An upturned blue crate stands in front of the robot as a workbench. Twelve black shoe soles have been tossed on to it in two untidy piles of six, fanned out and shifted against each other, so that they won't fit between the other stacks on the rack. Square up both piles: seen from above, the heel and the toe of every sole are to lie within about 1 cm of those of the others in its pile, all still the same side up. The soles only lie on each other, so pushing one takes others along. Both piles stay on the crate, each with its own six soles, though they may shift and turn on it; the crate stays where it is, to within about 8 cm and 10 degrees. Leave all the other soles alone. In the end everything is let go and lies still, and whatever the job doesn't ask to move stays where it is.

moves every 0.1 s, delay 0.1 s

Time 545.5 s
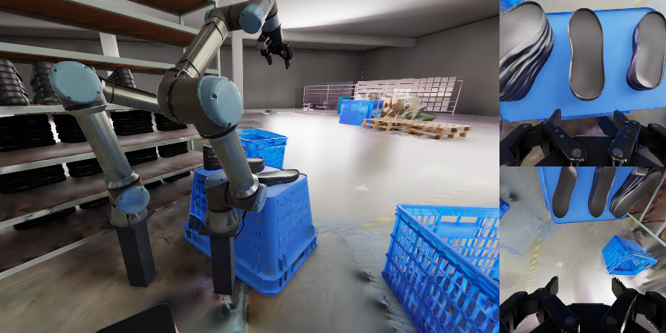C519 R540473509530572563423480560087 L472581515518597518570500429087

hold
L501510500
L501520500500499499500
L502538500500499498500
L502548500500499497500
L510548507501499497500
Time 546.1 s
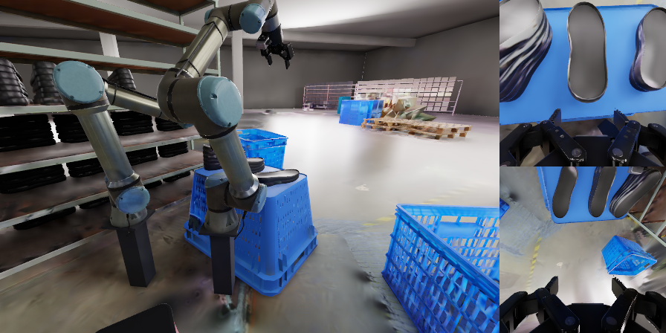C519 R540473509530572563423480560087 L473594515521596518571498430087

L516540514
L525524522
L527514525
L526505524
L520504520
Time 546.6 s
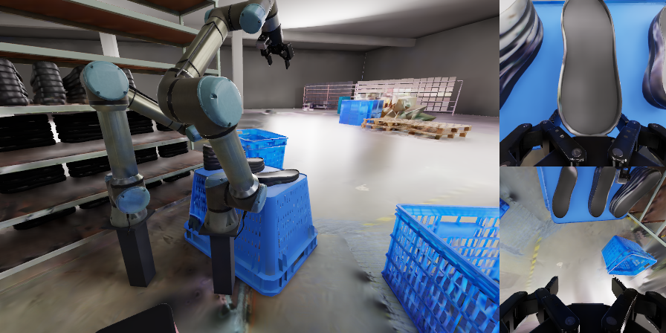C519 R540473509530572563423480560087 L483603524522596519572497430087

L516503516
L515502515
L509502509500500500481
L504501504500500500481
L502492499500500500462
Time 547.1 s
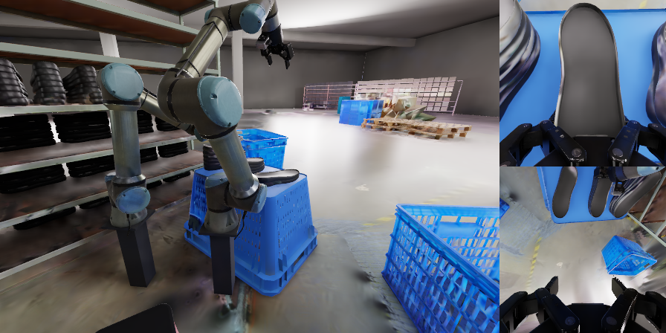C519 R540473509530572563423480560087 L489603529522596519572498430085

L503484497500501500464
L515480489501504499464
L525482482502506499464
L539491472503509499490
L544498468503511499490
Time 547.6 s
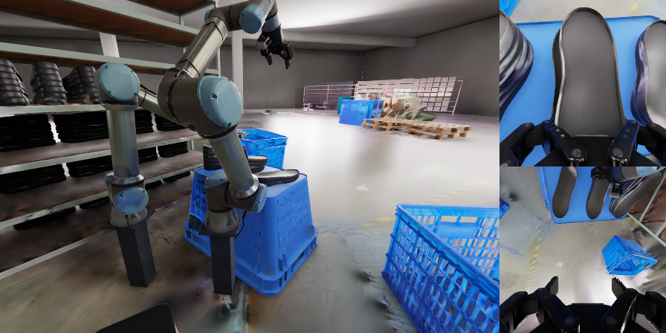C519 R540473509530572563423480560087 L496596524524595520567498426084

L538502472502510499490
L527501481502507499490
L512501491
L506500496
hold
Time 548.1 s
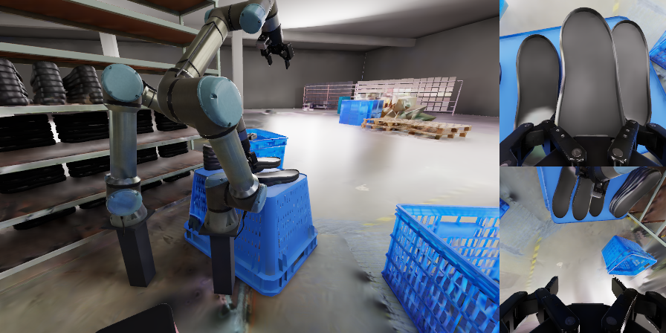C519 R540473509530572563423480560087 L507597515527594519559500419084

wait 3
L509500494500502500490
L517501488500504500490
L535501476500508500490
L547501467500511499490
L546505468500511499490
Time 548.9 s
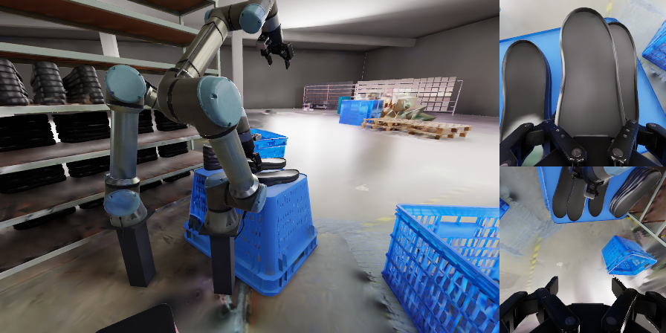C519 R540473509530572563423480560087 L519597508529594517552500415084

L534509475500508499490
L517516489500504500490
L507519495
L500514500500500500514
L499507500
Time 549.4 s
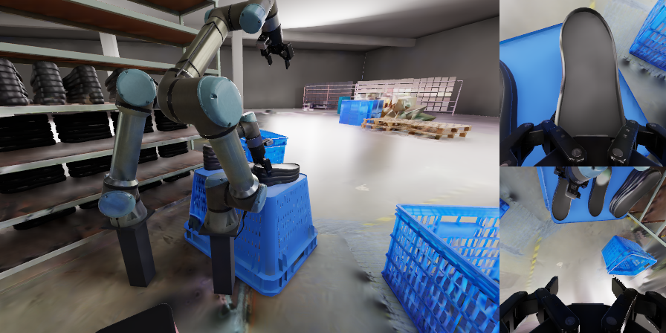C519 R540473509530572563423480560087 L527603502531594515546499411084

L493496497
L487490494
L474477488
L466470485
L457468487500498500500
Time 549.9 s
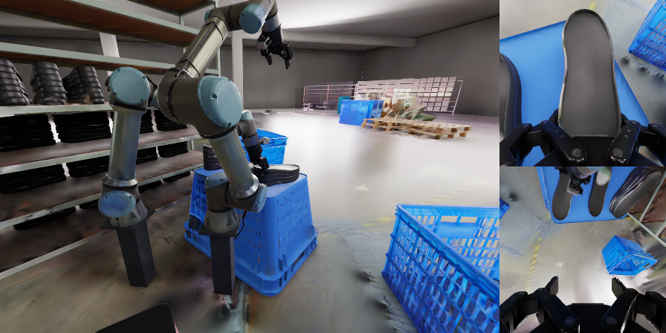C519 R540473509530572563423480560087 L520596498531594515546499411087

L454471493500497500500
L447481510500492500500
L442489522500489501500
L439502531500486501500
L439507531500486501500
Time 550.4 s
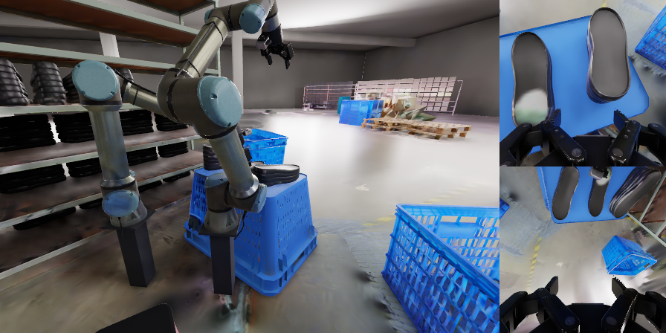C519 R540473509530572563423480560087 L493589504528594520558500419087

L442513530500486500500
L445513528500487500500
L459511521500490500500
L472508514500493501500
L488504506
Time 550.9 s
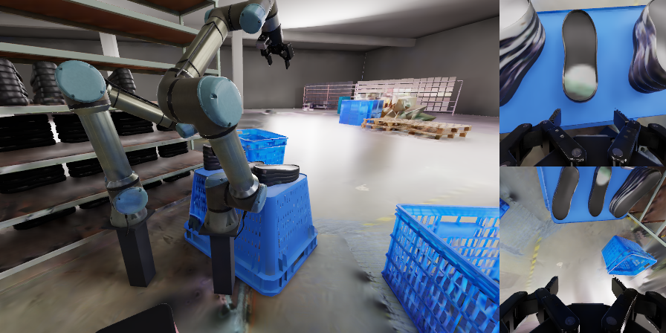C519 R540473509530572563423480560087 L474594514523594524571500430087

L494502502
hold
hold
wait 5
L501509502
L502519503501500499500
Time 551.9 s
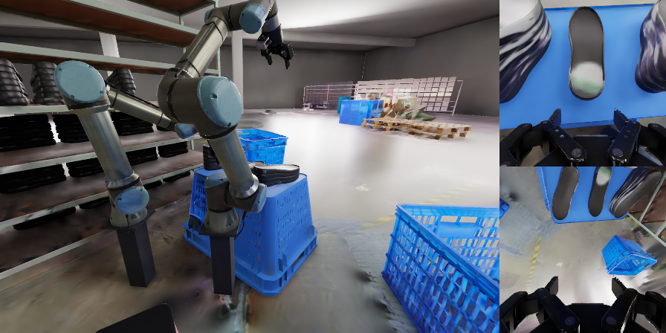C519 R540473509530572563423480560087 L473595515523594524571500430087

L505537505501500498500
L506547505502501497500
L513546512
L519537518502500498500
L526520526
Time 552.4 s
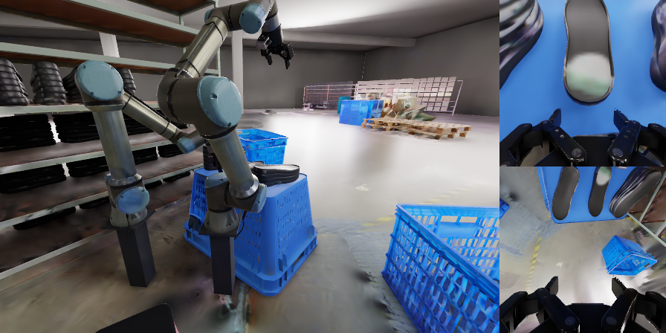C519 R540473509530572563423480560087 L477613519526593526571500429087

L529509528
L526501526
L521502520
L517501516
L516501515
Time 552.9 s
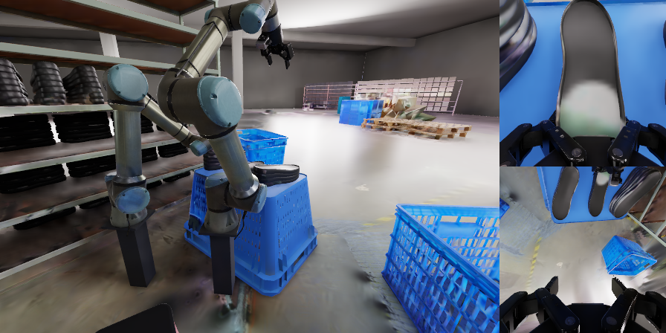C519 R540473509530572563423480560087 L488615530527593527571500430087

L509501509499500500481
L504500504499500500481
L501490500500500500462
L502480499500501500464
L505456497500501500464
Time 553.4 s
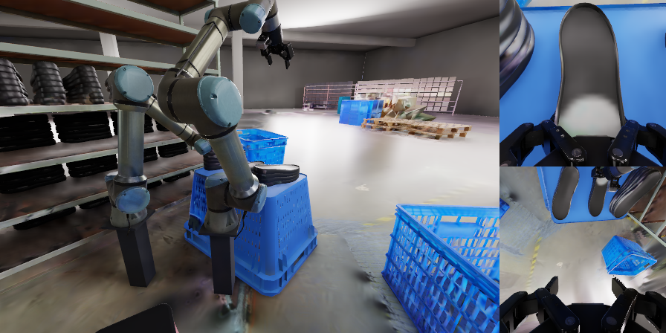C519 R540473509530572563423480560087 L490611531526593526571499430084

L508440495499502501464
L515435490499503502490
L519443486498505502490
L533464474496508504490
L542478466494510505490
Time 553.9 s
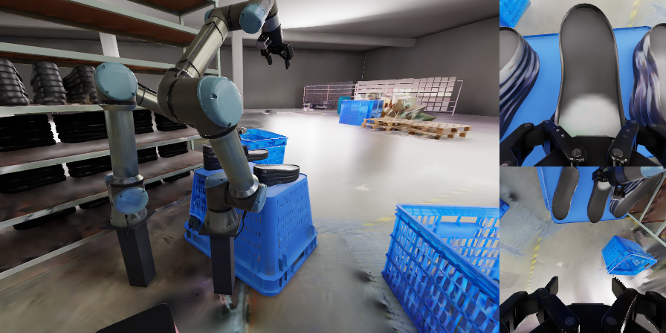C519 R540473509530572563423480560087 L497588526525595521567499426084

L540493468495510505490
L528496478496507504490
L513499490499503502490
L507499496
L501500500
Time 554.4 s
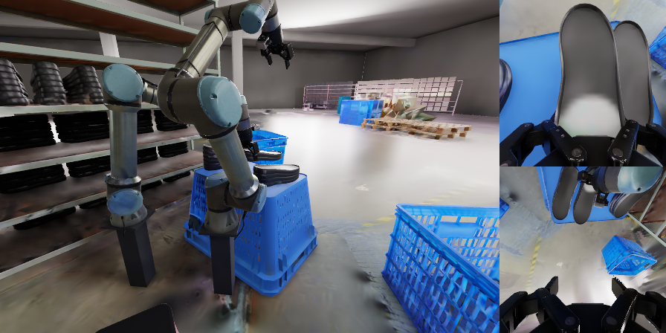C519 R540473509530572563423480560087 L508586517521597514559499420084

hold
hold
L509499493500502500490
L517500487500504500490
L534501472499509501490
L544501463499511502490
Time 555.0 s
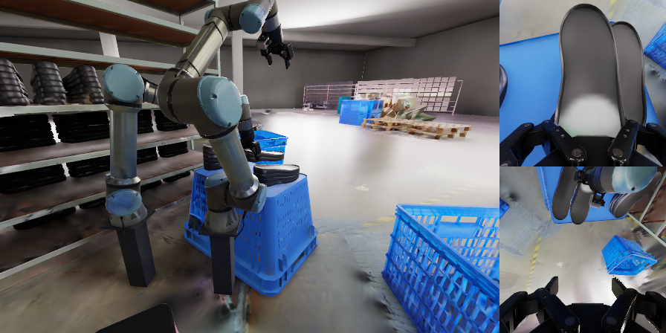C519 R540473509530572563423480560087 L514586513521597513556499417084

L543505464499511502490
L533509473499508502490
L516516487499504501490
L507519494
L500515500500500500514
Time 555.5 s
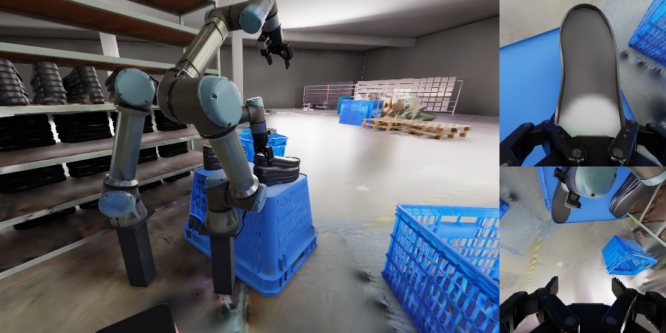C519 R540473509530572563423480560087 L527590501521597509546499411084

L500507501
L494494497
L487485494
L474471488
L466462485
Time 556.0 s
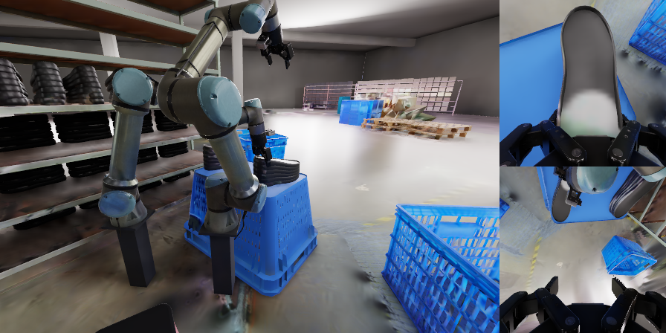C519 R540473509530572563423480560087 L523587499520597509546499411087

L460456495500497501500
L460456507499493501500
L460457527499488502500
L461456538498485502500
L461456546498484503500
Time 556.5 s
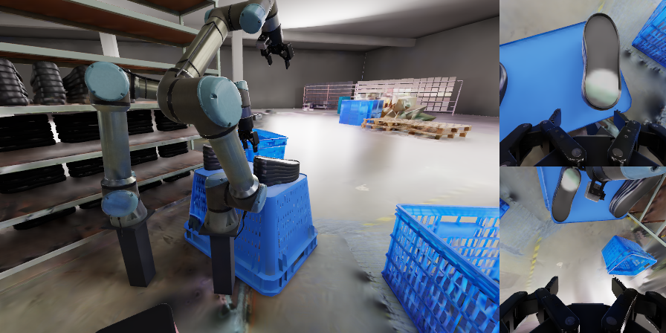C519 R540473509530572563423480560087 L503565507516598510559499419087

L461456545498483503500
L462457543498484503500
L463458542498484503500
L472468532498488502500
L480477523499492502500
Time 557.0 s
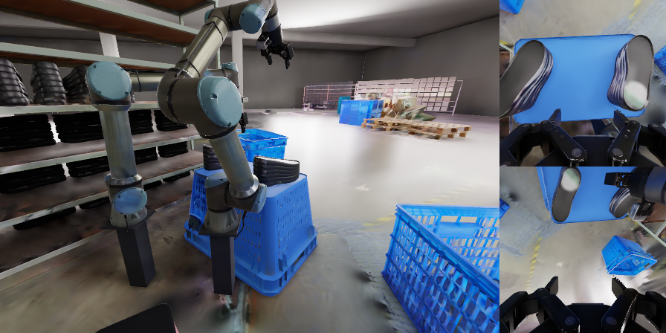C519 R540473509530572563423480560087 L488547525510599510576499435087

L491490510500497501500
L496496505
hold
hold
hold
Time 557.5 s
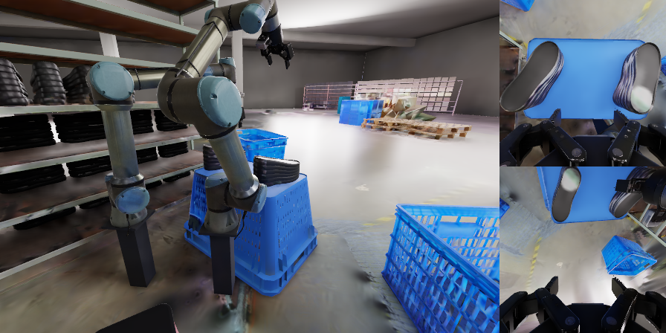C519 R540473509530572563423480560087 L486545527509599511577500436087

hold
hold
hold
hold
hold
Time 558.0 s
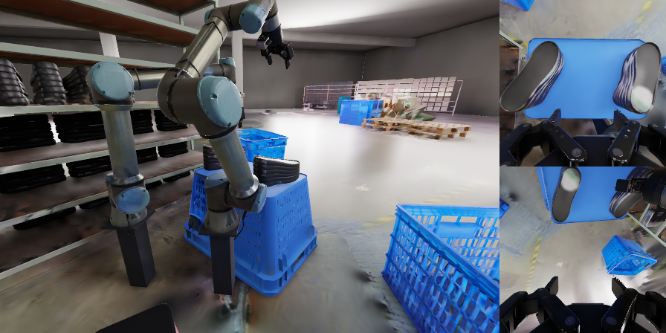C519 R540473509530572563423480560087 L486546527509599511577500436087

hold
hold
hold
hold
hold
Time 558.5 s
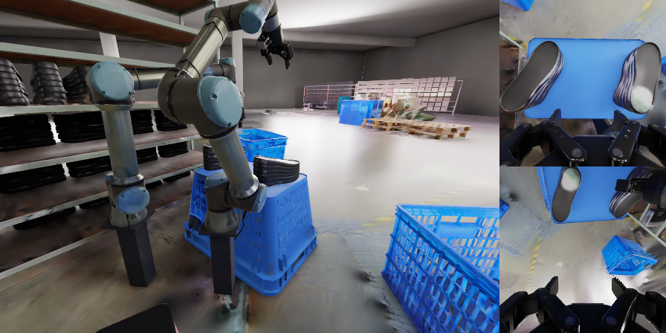C519 R540473509530572563423480560087 L486546527509599511577500436087

done
